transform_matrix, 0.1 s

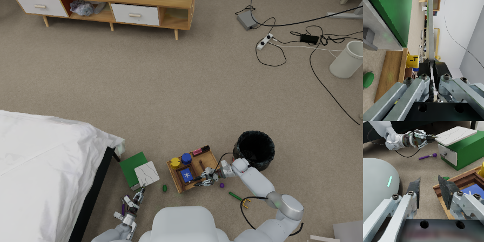R 369 -75 244, -19 91 -36, 95 8 -32, 31. L 379 235 190, 92 -38 -4, 5 0 100, 7. Camera 46 -5 1562, 50 0 -87, -3 -100 -1
right matrix: 0.261 0.946 -0.195 0.369 0.405 0.076 0.911 -0.075 0.876 -0.317 -0.363 0.244; gripper: 0.031
left matrix: 0.381 0.046 0.923 0.379 0.924 0.004 -0.382 0.235 -0.022 0.999 -0.041 0.190; gripper: 0.007

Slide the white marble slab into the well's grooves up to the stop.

right matrix: 0.401 0.906 -0.137 0.369 0.325 -0.001 0.946 -0.064 0.857 -0.424 -0.294 0.244
left matrix: 0.406 0.032 0.913 0.386 0.914 0.014 -0.406 0.210 -0.026 0.999 -0.024 0.215; gripper: 0.000
